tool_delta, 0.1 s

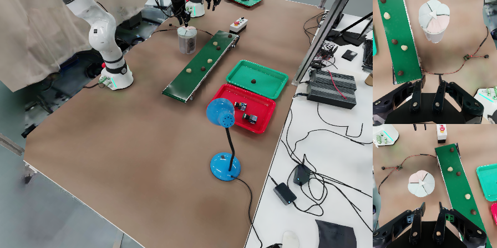R -28 610 1211, 18 97 19, 72 0 -69, 43. L 167 645 1492, -12 98 -13, -71 0 70, 42. Camera 861, -2 81 58, 100 2 0

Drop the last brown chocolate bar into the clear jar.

done
